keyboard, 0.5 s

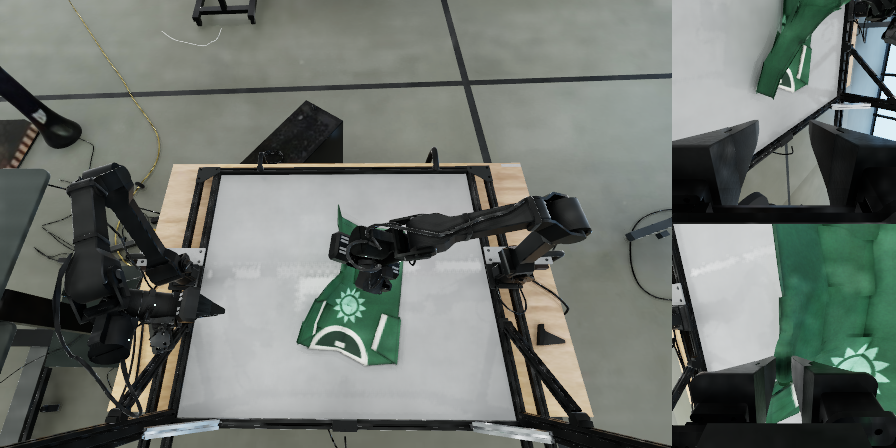R 15 742 243, -57 82 10, 81 58 -11, 11. L -269 685 114, 79 61 1, 61 -79 -4, 38. Camera 915, -2 91 42, 100 2 0

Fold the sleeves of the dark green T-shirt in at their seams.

R> d28 r1 s5 j1 x11
